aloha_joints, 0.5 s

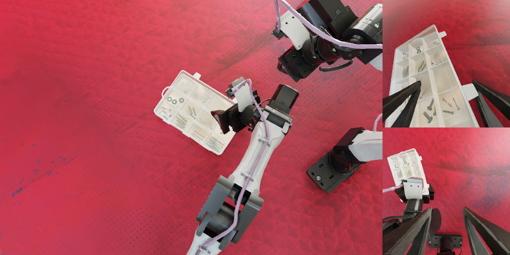R joints 7 72 77 -72 3 1, 271 -288 245, 37 -1 -93, 8 -100 4, 55. L joints -68 153 131 -54 -49 -56, 319 -158 46, 76 12 -64, -1 -98 -20, 90. Camera 125 126 923, 23 -18 -96, -62 -79 0
[-1.194, 2.670, 2.294, -0.937, -0.853, -0.979, 1.00, 0.118, 1.264, 1.340, -1.263, 0.055, 0.020, 0.62]

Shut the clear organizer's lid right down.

[-1.199, 2.731, 2.419, -1.007, -0.855, -0.985, 1.00, 0.118, 1.264, 1.340, -1.263, 0.055, 0.020, 1.00]
